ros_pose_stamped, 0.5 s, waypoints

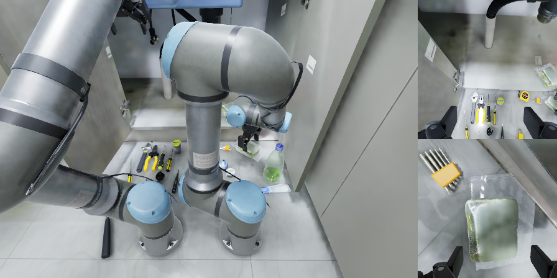R 409 -233 48, 3 -15 -99, 70 -70 13, 87. L 369 208 568, 48 2 -88, 2 -100 -1, 88. Camera -344 -41 739, 76 1 -65, 0 -100 -2
right_pose: {position: {x: 0.4089, y: -0.2326, z: 0.0482}, orientation: {x: 0.922, y: 0.378, z: -0.016, w: 0.076}}
right_gripper: {position: 0.0873}
left_pose: {position: {x: 0.3695, y: 0.2076, z: 0.5684}, orientation: {x: -0.969, y: -0.011, z: -0.245, w: 0.007}}
left_gripper: {position: 0.0876}

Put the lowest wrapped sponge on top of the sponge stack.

right_pose: {position: {x: 0.4082, y: -0.2318, z: 0.0190}, orientation: {x: 0.921, y: 0.383, z: -0.016, w: 0.076}}
